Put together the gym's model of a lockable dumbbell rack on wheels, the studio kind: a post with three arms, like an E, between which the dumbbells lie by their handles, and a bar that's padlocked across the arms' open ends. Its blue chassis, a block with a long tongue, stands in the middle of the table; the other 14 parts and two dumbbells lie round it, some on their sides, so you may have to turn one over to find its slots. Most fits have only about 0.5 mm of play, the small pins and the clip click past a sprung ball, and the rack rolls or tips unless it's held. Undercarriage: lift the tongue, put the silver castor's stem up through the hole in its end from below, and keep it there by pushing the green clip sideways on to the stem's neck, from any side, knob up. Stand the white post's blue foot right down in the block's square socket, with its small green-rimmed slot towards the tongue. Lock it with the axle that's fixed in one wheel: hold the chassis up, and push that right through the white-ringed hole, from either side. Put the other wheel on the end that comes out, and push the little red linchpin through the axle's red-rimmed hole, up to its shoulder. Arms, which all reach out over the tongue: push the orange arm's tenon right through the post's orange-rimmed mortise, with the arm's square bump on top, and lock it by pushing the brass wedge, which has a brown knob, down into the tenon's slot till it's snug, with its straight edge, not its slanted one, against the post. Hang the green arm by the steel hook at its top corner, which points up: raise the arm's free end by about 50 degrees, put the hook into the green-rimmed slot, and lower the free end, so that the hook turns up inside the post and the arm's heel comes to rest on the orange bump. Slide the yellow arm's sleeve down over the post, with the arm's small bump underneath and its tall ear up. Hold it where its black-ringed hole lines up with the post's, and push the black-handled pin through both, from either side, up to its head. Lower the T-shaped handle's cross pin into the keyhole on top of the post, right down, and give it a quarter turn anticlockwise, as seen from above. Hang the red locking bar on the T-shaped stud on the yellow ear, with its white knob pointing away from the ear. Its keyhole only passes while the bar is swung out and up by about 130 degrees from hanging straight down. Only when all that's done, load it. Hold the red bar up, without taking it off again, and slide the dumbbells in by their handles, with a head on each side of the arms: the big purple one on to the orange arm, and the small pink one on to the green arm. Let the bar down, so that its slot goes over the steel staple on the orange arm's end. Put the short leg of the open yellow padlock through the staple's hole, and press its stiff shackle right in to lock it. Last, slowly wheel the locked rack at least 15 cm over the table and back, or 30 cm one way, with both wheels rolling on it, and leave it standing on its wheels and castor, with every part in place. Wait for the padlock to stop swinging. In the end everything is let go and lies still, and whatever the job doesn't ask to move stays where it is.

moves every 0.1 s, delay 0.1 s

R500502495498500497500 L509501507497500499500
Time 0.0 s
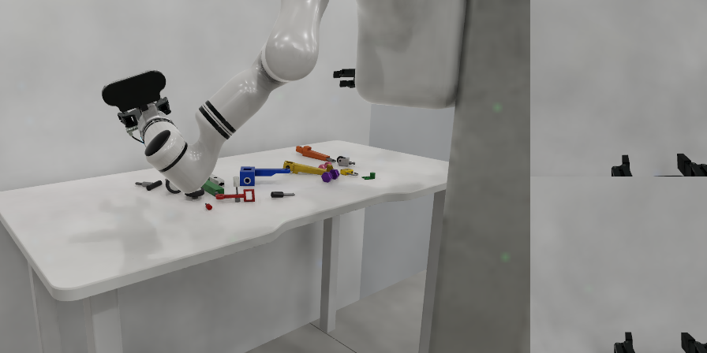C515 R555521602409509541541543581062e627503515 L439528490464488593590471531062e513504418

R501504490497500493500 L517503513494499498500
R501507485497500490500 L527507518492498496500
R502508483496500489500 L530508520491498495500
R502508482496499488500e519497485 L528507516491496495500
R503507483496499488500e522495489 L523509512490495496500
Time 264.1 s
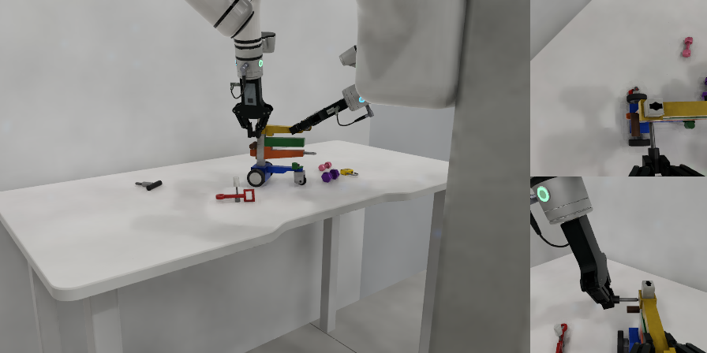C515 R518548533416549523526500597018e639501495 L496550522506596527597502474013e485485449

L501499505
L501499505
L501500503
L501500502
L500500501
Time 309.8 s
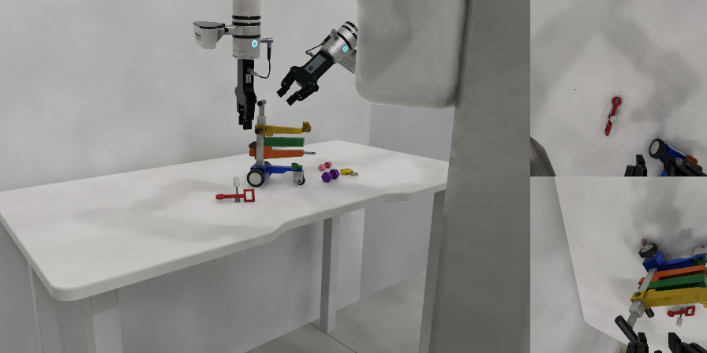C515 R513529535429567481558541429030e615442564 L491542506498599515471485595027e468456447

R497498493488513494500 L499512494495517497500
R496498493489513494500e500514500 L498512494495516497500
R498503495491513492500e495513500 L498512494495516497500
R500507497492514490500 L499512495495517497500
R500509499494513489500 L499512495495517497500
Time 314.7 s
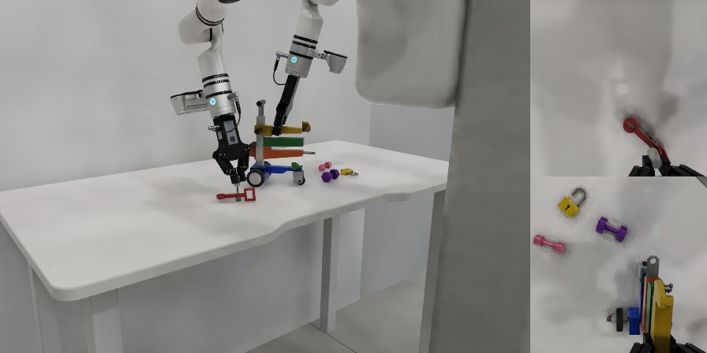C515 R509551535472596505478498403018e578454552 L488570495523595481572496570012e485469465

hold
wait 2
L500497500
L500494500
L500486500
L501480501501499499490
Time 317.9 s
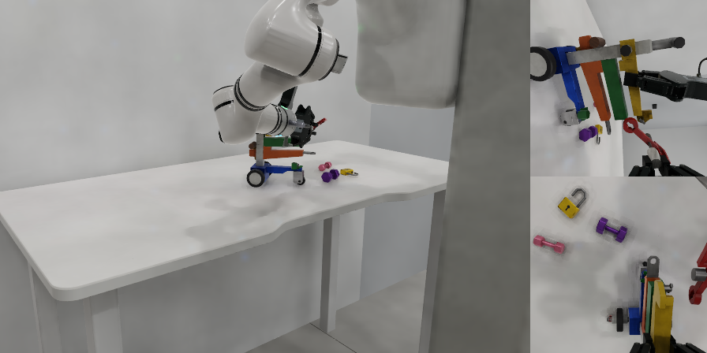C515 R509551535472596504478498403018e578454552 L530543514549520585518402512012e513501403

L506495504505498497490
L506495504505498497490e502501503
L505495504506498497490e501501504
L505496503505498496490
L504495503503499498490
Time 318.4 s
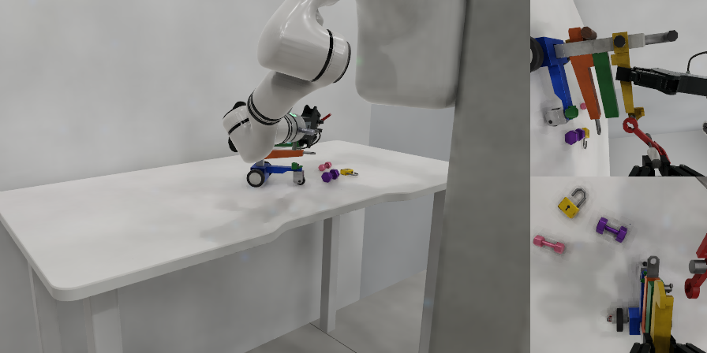C515 R509551535472596504478498403018e578454552 L533542515546509588513401503012e517502404

L502497502
hold
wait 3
L501499504501500500490
L501499507502501500490
L501498506
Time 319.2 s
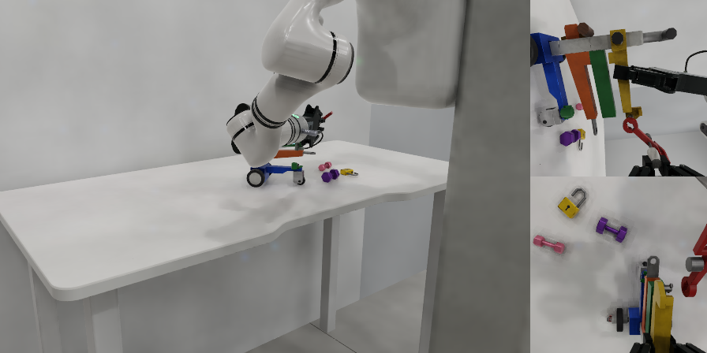C515 R509551535472596504478498403018e578454552 L534541516546507589512401501012e518503406

L501497506
L501498506
L501499505e492499502
L501500502e493499500
hold
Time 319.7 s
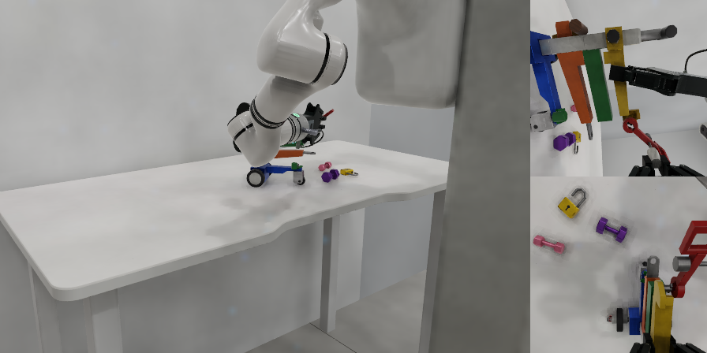C515 R509551535472596504478498403018e578454552 L534541519546505588512401500012e516503408

hold
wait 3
L498500500
hold
hold
hold
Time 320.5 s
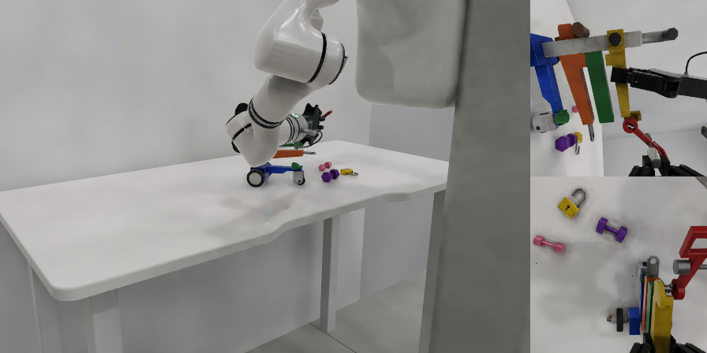C515 R509551535472596504478498403018e578454552 L534541519546506588512401500012e515503408

hold
L501500501
hold
L501499503
L501500504
L502499505
L502500505e493499502
L501500504e493499501
hold
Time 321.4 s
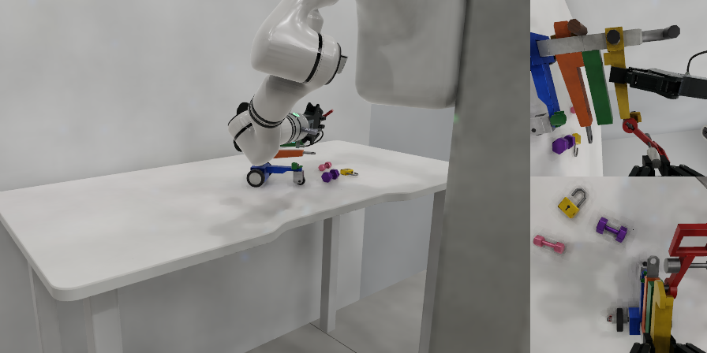C515 R509551535472596504478498403018e578454552 L534541520546505588512401500012e514503409

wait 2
L500500501
L500500502
L501500504
L501500504
L501499503
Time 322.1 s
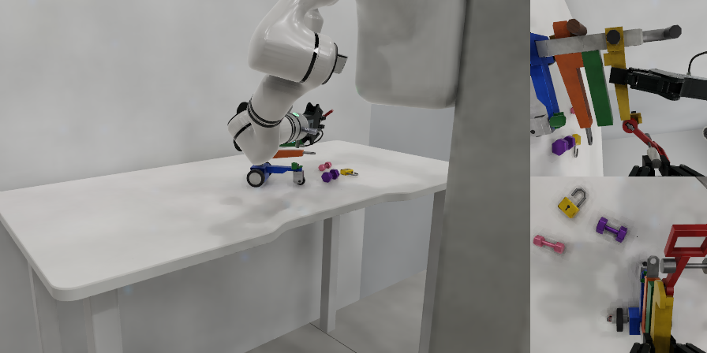C515 R509551535472596504478498403018e578454552 L535541521546506588512401500012e513503409

Le495499501
Le495499501
hold
hold
hold
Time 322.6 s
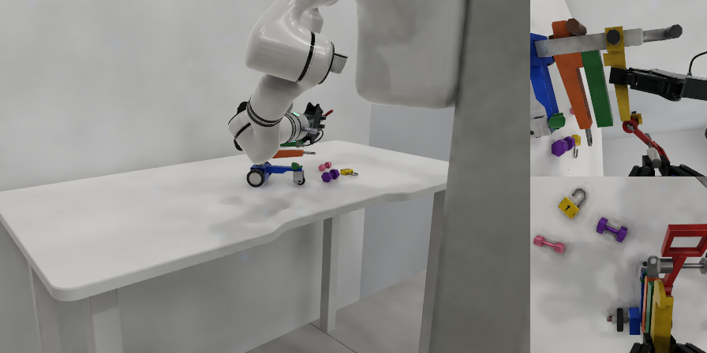C515 R509551535472596505478498403018e578454552 L535541522546506588512401500012e512503409

hold
L500501500501500503490
L501502500502500507490
L502504499503500512490
L502506499504500516490
L502507499504500517490
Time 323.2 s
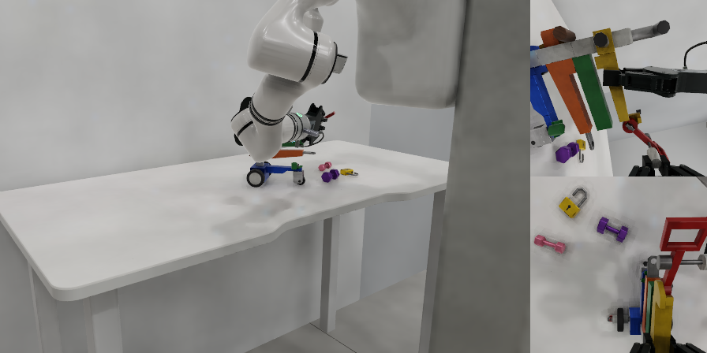C515 R509551536472596505478498403018e578454552 L535542522546509589526403496012e513503408

L502506499504499517490
L501506500503499517490e501498491
L501506500503499516490e499497492
L500507499504500516490
L499507499504500516490
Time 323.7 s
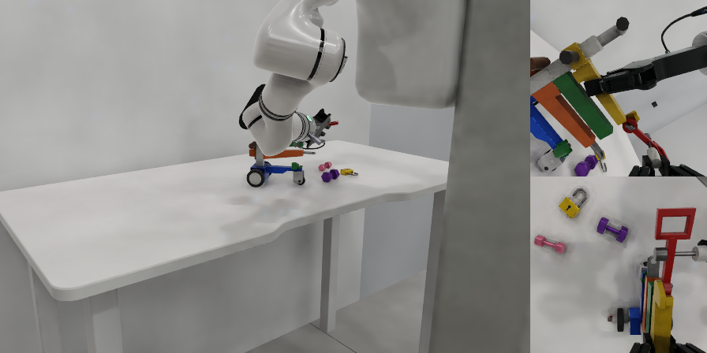C515 R509551535472596505478498403018e578454552 L536546521541517590557419489012e516502404

L499507500504500517490
L499507500504500517490
L499506501503499517490
L498506501503499517490
L498506500504500517490e505499497
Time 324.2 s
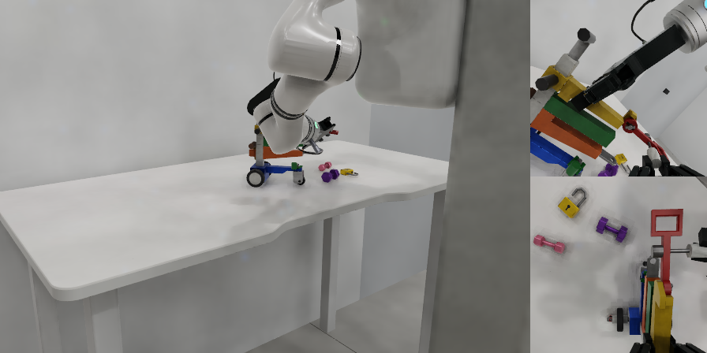C515 R509551536472596505478498403018e578454552 L536549522534523591580442485012e521502402

L497506500504500516490e505500498
L497506501504500516490
L497505501504500517490
L496505501504500516490
L496505501504500516490
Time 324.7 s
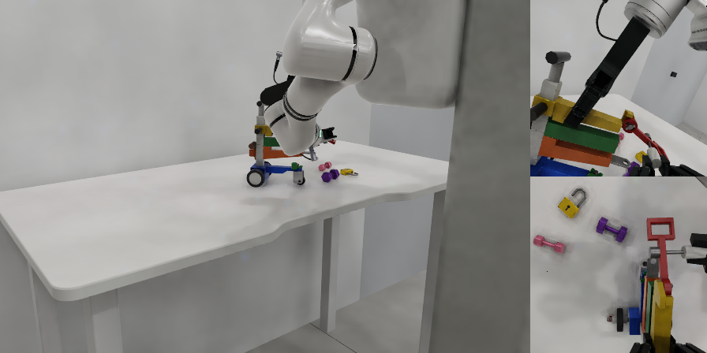C515 R509551535472596505478498403018e578454552 L534552522528526592593469481012e525502402

L496504502504499516490
L496504502504499516490e507500499
L495504502504500516490e504500499
L495503501503500515490
L495503501503500516490
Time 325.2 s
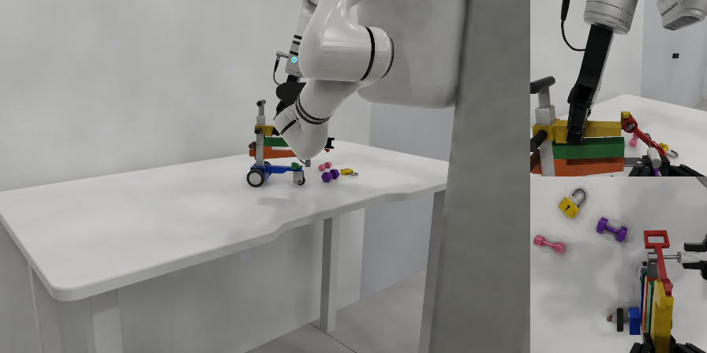C515 R509551535472596505478498403018e578454552 L532555522520527594598501479012e530502402

L495503501504500517490
L495502502504500516490
L495502502504500515490e505500503
L495501502504500516490e502501502
L494501502504500516490
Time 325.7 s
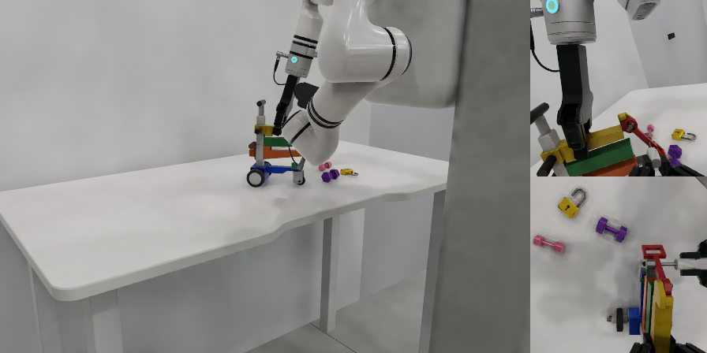C515 R509551535472596504478498403018e578454552 L528557523511526596591537480012e536503405

L494501502504500516490
L495500502504500515490
L495500502504500515490e498501502
L494499502504500515490
L496499501503501512490
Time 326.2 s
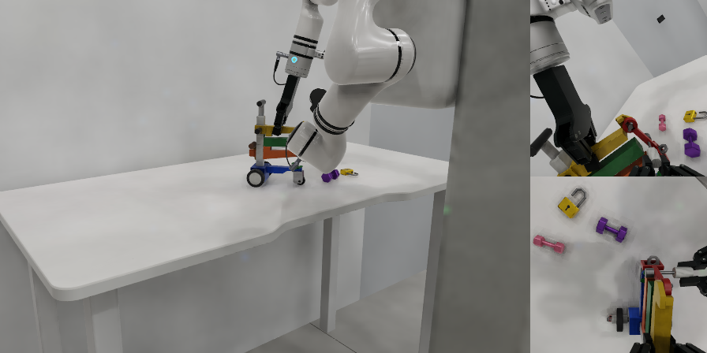C515 R509551535472596504478498403018e578454552 L525557524505522598576562483012e538503407

L497499501502501509490
L499499501501500505490
hold
hold
hold
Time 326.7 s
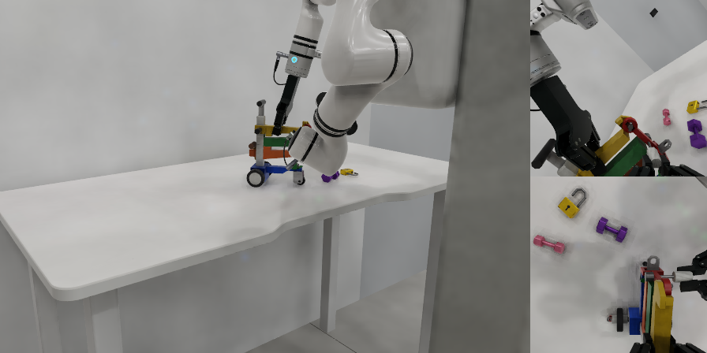C515 R509551535472596505478498403018e578454552 L524557524503520598569571484012e537503408

hold
R500500500500500500514
R500500500500500500514
R500500500500500500512
hold
hold
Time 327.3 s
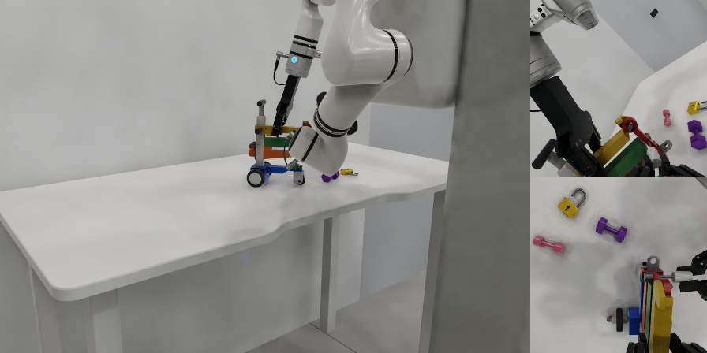C515 R509551535472596504478498403030e578453552 L524557524503520598569571484012e537503408

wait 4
R501494500
R503488499
R505479500
R507473499
R504482501
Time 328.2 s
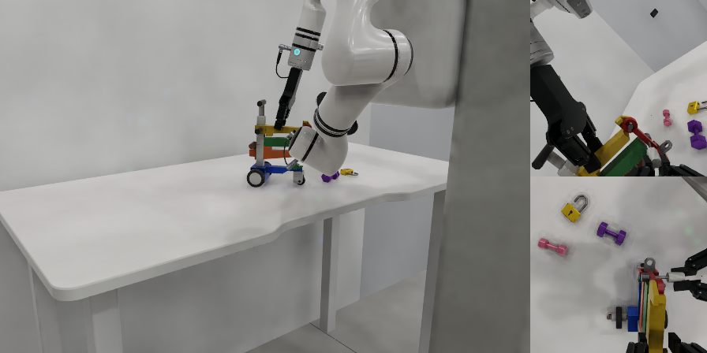C515 R511544535472596504478498403030e579450553 L524557524503520598569571484012e537503408

R501494501
hold
hold
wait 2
R501496501498503501532
R502492501496506502532
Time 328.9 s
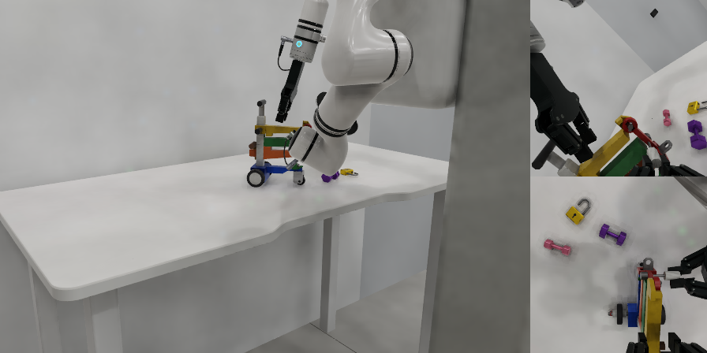C515 R512542535471596504476497403041e582448555 L524557524503520598569571484012e537503408

R504487503492509504521
R505483504489512505505
R506482506488513505500
R506481504487512505500
R506481505487513504500
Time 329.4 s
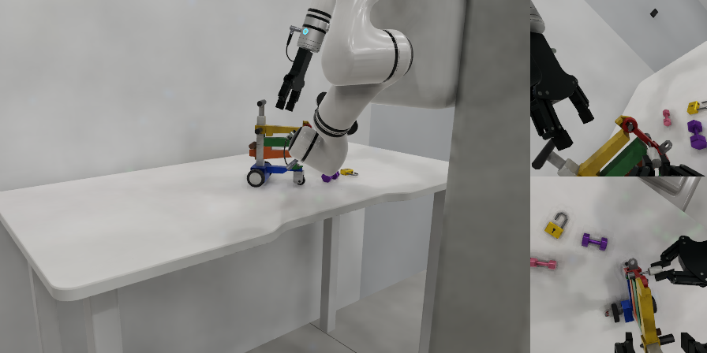C515 R514534536465593494461480410061e591447559 L524557524503520598569571484012e537503408

R506482506487513503500
R506482505486512503500
R506481505486512503500
R507486506488514502500
R508491506489515501500
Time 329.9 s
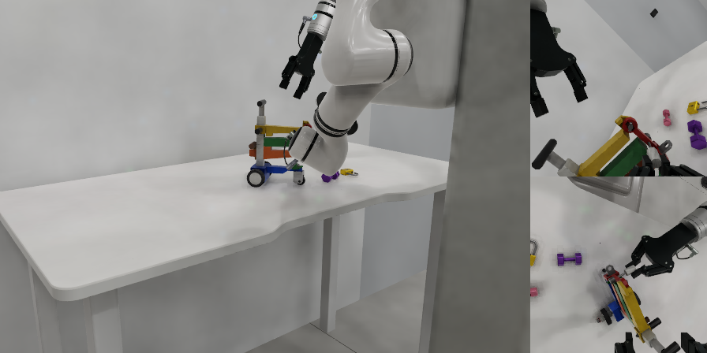C515 R518524538457588480443456431061e606447563 L524557524503520598569571484012e537503408

R511501503490516501500e523510501
R513508503492517501500e525512500
R515512502493517500500
R514512503494517500500
R515513502493516500500
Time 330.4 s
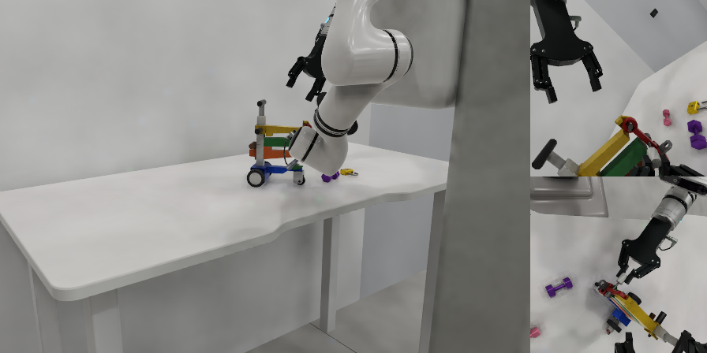C515 R523527539450585481427447457061e616450563 L524557524503520598569571484012e537503408

R516513502493516500500
R516513503493517500500
R516513502492516501500
R516513502492516501500
R516513503492517500500
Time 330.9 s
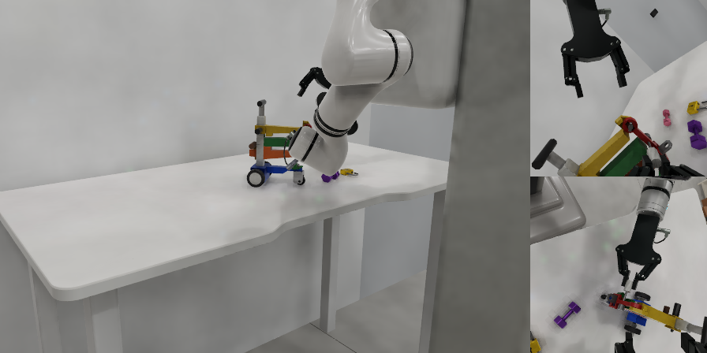C515 R531534540444582485418443492061e630455560 L524557524503520598569571484012e537503408

R515513502492516501500e524517488
R515513502491516501500e526519485
R515513501490517501500
R514512502491517502500
R514512501491516502500
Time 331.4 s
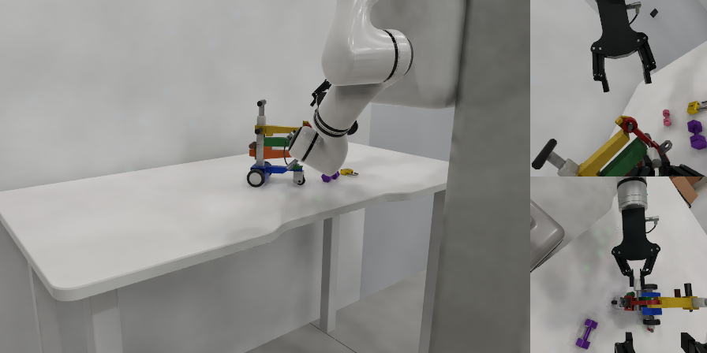C515 R539540541439579490422443526061e642462553 L524557524503520598569571484012e537503408

R515512501491516502500
R515512501490516502500
R515512501490516503500
R514513502490517503500e521515473
R515514503490517502500e519514473
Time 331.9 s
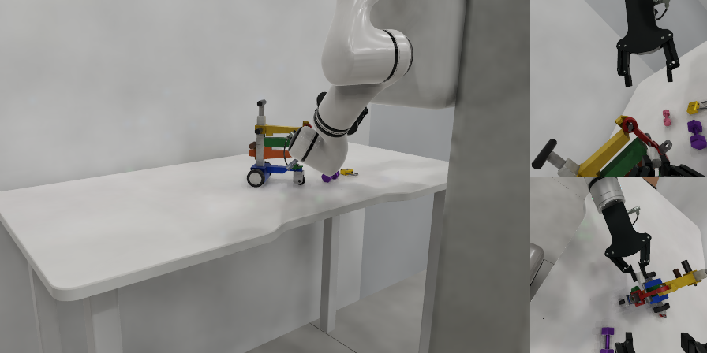C515 R546546542434575495436448556061e652467543 L524557524503520598569571484012e537503408

R515513503489516503500
R515512503489516503500
R516514503488516502500
R515514502488516503500
R516514502489516503500e512508474
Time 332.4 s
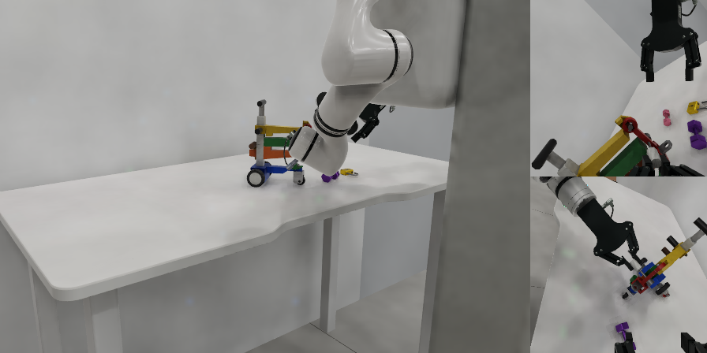C515 R554552543429571499458459580061e660471532 L524557524503520598569571484012e537503408

R516513501488516503500e511509473
R516513503488516504500
R516513504488516504500
R511514502488517504500
R506513500490517504500
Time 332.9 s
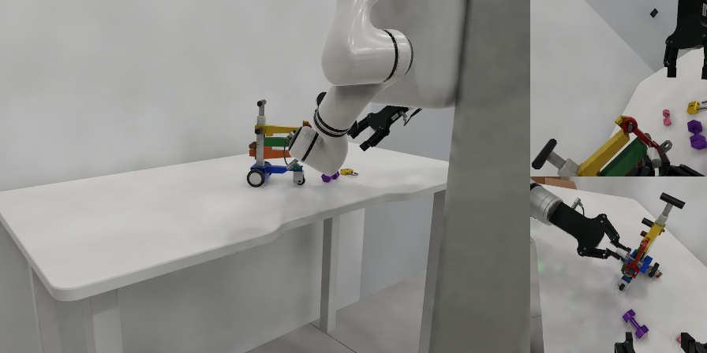C515 R561558544425567505484475595061e664476519 L524557524503520598569571484012e537503408

R499513497493518504500
R494514496495518504500
R490513493496517505500
R490513495497518505500
R491514494496518505500
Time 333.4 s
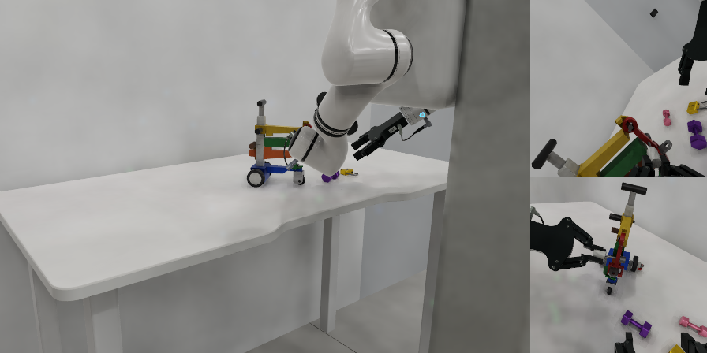C515 R558564542424562521513483598061e661483504 L524557524503520598569571484012e537503408

R491514494496518506500
R491514494496518507500e457523421
R492513495494519508500
R496509498495513506500
R497507498496510505500
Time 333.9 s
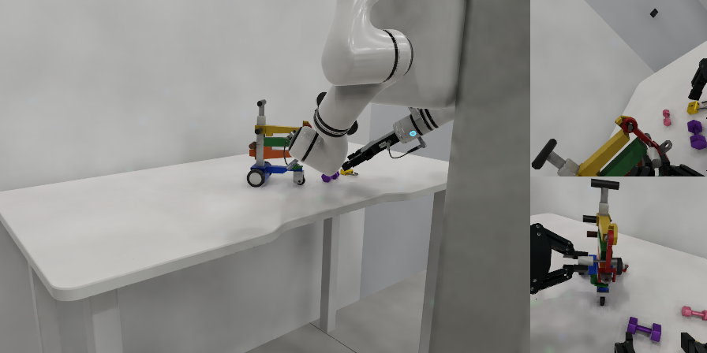C515 R553570539426555539542492590061e645492475 L524557524503520598569571484013e537503408

R497507498498509504500
R495507497497509504500e478502484
R497507498497509504500e484501490
R498505498498506503500
R497505497498505503500
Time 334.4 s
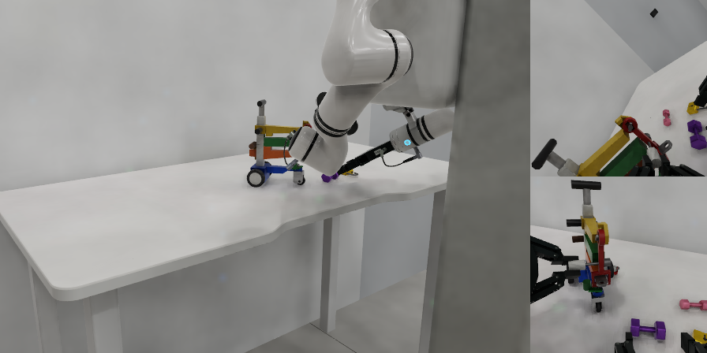C515 R551573538429552547553496585061e635493468 L524557524503520598569571484013e537503408

R497506498499506503500
R497506497497506504500
R498503498497503503500
R498501499
hold
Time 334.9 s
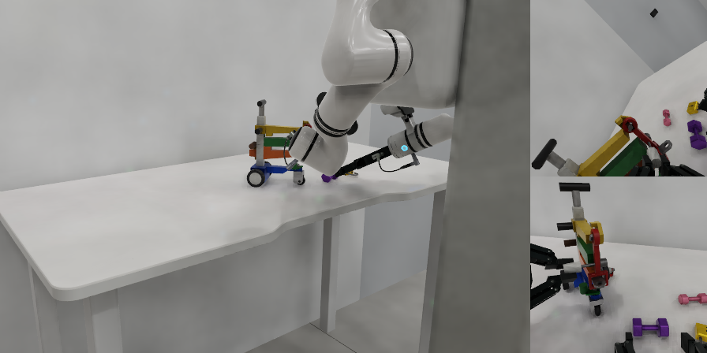C515 R550574538430550551559501580061e634494468 L524557524503520598569571484013e537503408

hold
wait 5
R495503504
R490506508500501499500
R489506508
R492504505
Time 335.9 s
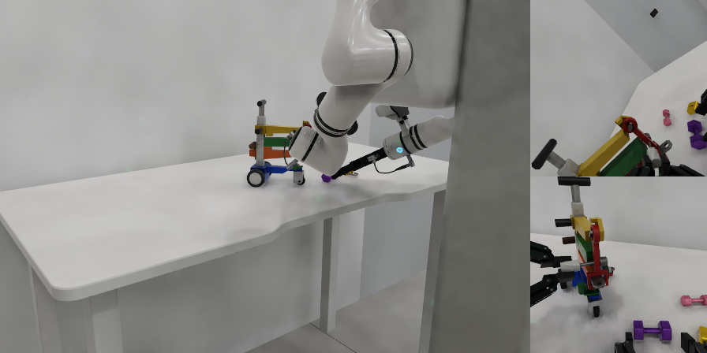C515 R548576540431550552559499580061e633496470 L524557524503520598569571484013e537503408

R495504504
R495504504
R495504504
R495504504
R496504503
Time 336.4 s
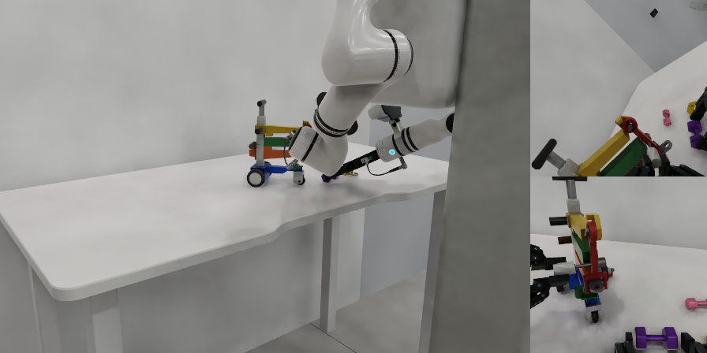C515 R545578542431550552560500580061e633498475 L524557524503520598569571484013e537503408

R496503502
R496503502
R498502501
hold
R501501500500500500460
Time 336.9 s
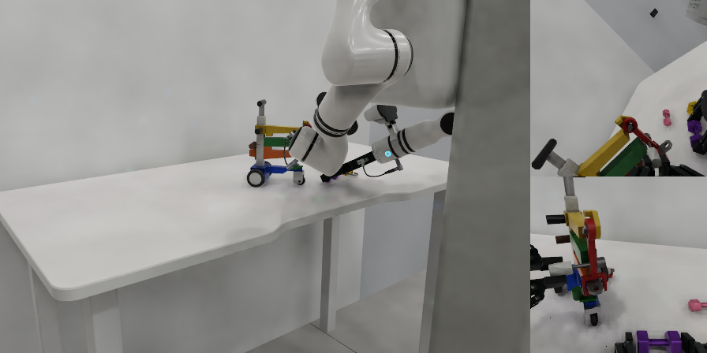C515 R543579543431550552560500580061e632499477 L524557524503520598569571484013e537503408

R501501500500500500460
R501500500500500500460
R501500501500500500460
R501500501500500500460
hold
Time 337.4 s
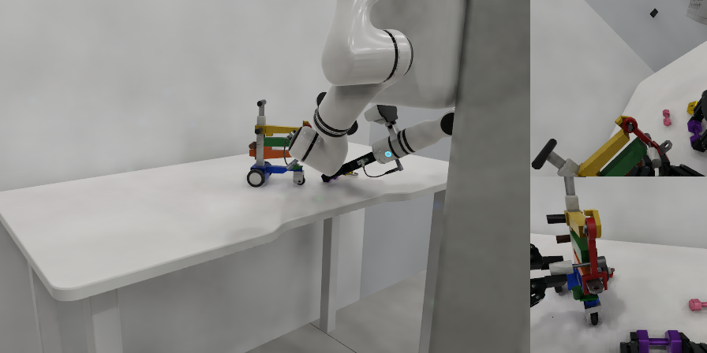C515 R543579543430550551560500580050e632499477 L524557524503520598569571484013e537503407

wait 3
L501500499499500496490
L502500499498500493490
L503500498497500489490
L504499498497500485490e480499489
L504499497497500484490e477498489
L504499497496500484490
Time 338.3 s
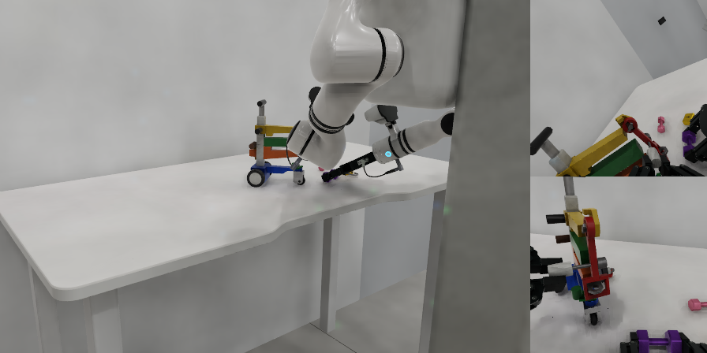C515 R543579543430550551560500580050e632499477 L526556523507523597582555482013e532503404

L504499498496501485490
L505498499496501485490
L504498499496500485490
L505497499497500485490
Re504501506 L505498498497500485490
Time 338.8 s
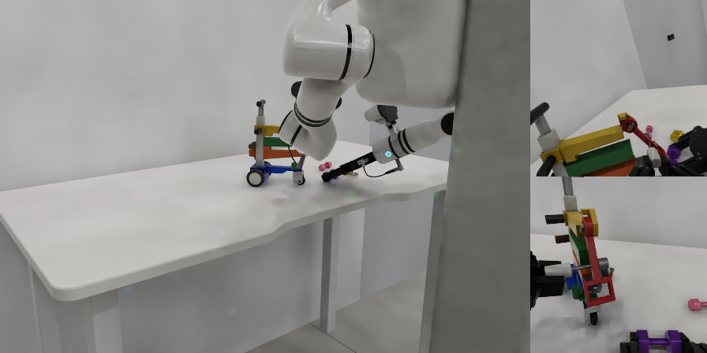C515 R543579543430550552560500580050e632499478 L529556522514527595594526479013e523502401

Re504501506 L505497499496501485490
R498501498 L504496499496501484490
R499500498 L503495499497500485490
L504496499497500485490
L505495500496500484490
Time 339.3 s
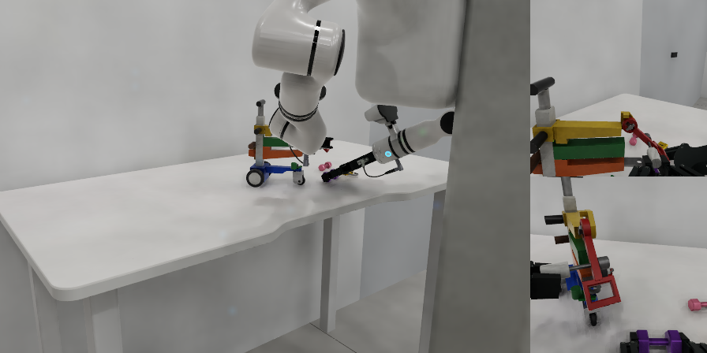C515 R543579543430550552560501580050e633499478 L532554521522527594597496478013e514500400

R500499500 L504494500496501485490
R500497500 L503494499497501485490
R499488500 L503495499497500485490e493499502
R500481500 L503495500497500484490e496499502
R500476494501497502490 L503494500497500485490
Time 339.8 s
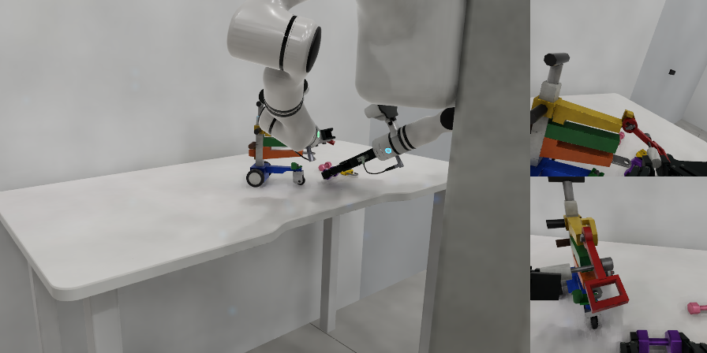C515 R543574543430550552560501580050e637498479 L534552521531525592590462480012e507499402

R500476487502494504490 L503493500497501485490
R499475480503490507490 L502493500497501485490
R498474475504488509490e531491526 L501494500497500486490e497500502
R499482482503491507490e522494523 L501496500498500491490e503501500
R496483483502491508490 L501496500498500491490
